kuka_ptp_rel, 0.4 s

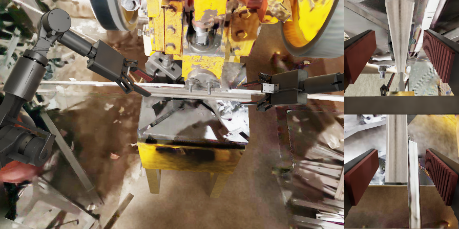R joints -83 52 97 -100 74 66 -70, 577 -229 83, 36 54 -76, 91 -1 42, 55. L joints 30 92 -106 -52 -44 90 -113, 582 107 91, 0 -71 -70, 100 -1 0, 56. Camera -16 -18 935, 50 4 -86, 7 -100 0

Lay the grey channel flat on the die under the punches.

R: PTP_REL {A1 -1.39, A2 -2.12, A3 2.48, A4 -3.14, A5 1.69, A6 1.69, A7 2.26}
R: GRIP(56.6)
L: PTP_REL {A1 -0.02, A2 -0.75, A3 -0.04, A4 -3.09, A5 -0.60, A6 2.69, A7 -2.09}
L: GRIP(57.1)
